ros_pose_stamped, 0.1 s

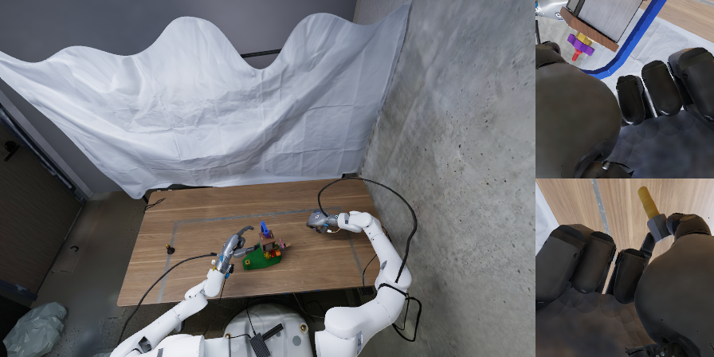R 588 -299 114, 30 -18 -94, -68 -73 -8, 17, tips -66 -152 218, -66 -178 219, -31 -144 124, -10 -148 121, 4 -149 111. L 480 27 242, 25 -92 -29, 96 26 1, 82, tips -64 116 228, -64 213 229, -23 143 133, -4 147 129, 11 154 118. Camera -90 -40 1311, 67 -1 -75, -6 -100 -3
right_pose: {position: {x: 0.5876, y: -0.2986, z: 0.1137}, orientation: {x: 0.913, y: -0.369, z: 0.173, w: 0.027}}
right_gripper: {position: 0.0172}
right_thumb: {thumb_x: -0.0663, thumb_y: -0.1520, thumb_z: 0.2177}
right_index: {index_x: -0.0661, index_y: -0.1777, index_z: 0.2187}
right_middle: {middle_x: -0.0314, middle_y: -0.1439, middle_z: 0.1243}
right_ring: {ring_x: -0.0100, ring_y: -0.1482, ring_z: 0.1213}
right_little: {little_x: 0.0043, little_y: -0.1495, little_z: 0.1108}
left_pose: {position: {x: 0.4796, y: 0.0266, z: 0.2416}, orientation: {x: 0.489, y: 0.635, z: -0.360, w: 0.477}}
left_gripper: {position: 0.0818}
left_thumb: {thumb_x: -0.0643, thumb_y: 0.1162, thumb_z: 0.2282}
left_index: {index_x: -0.0640, index_y: 0.2128, index_z: 0.2291}
left_middle: {middle_x: -0.0228, middle_y: 0.1432, middle_z: 0.1332}
left_ring: {ring_x: -0.0035, ring_y: 0.1471, ring_z: 0.1293}
left_little: {little_x: 0.0106, little_y: 0.1543, little_z: 0.1176}

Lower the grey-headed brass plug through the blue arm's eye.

right_pose: {position: {x: 0.5818, y: -0.2759, z: 0.1421}, orientation: {x: 0.909, y: -0.394, z: 0.137, w: 0.004}}
right_gripper: {position: 0.0000}
right_middle: {middle_x: -0.0314, middle_y: -0.1440, middle_z: 0.1241}
right_ring: {ring_x: -0.0099, ring_y: -0.1480, ring_z: 0.1216}
right_little: {little_x: 0.0042, little_y: -0.1497, little_z: 0.1106}
left_pose: {position: {x: 0.4778, y: 0.0168, z: 0.2395}, orientation: {x: 0.487, y: 0.634, z: -0.367, w: 0.476}}
left_gripper: {position: 0.0843}
left_middle: {middle_x: -0.0228, middle_y: 0.1433, middle_z: 0.1330}
left_little: {little_x: 0.0105, little_y: 0.1545, little_z: 0.1174}
